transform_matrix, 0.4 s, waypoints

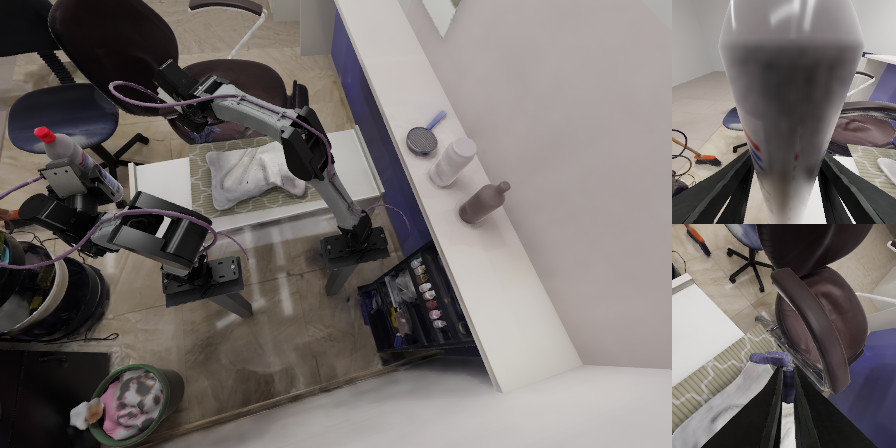R 416 164 199, 60 24 -76, 69 -64 34, 9. L 264 430 208, 98 10 -16, 10 -99 1, 53. Camera -255 7 888, 35 -20 -91, -25 -96 12
right matrix: 0.410 0.687 0.599 0.416 0.726 -0.644 0.241 0.164 0.552 0.336 -0.763 0.199; gripper: 0.009
left matrix: 0.155 0.100 0.983 0.264 0.029 -0.995 0.097 0.430 0.987 0.014 -0.158 0.208; gripper: 0.053

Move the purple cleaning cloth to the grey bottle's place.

right matrix: 0.513 0.614 0.600 0.447 0.693 -0.708 0.132 0.007 0.506 0.348 -0.789 0.234; gripper: 0.000
left matrix: 0.156 0.101 0.983 0.264 0.030 -0.995 0.098 0.431 0.987 0.014 -0.158 0.208; gripper: 0.014
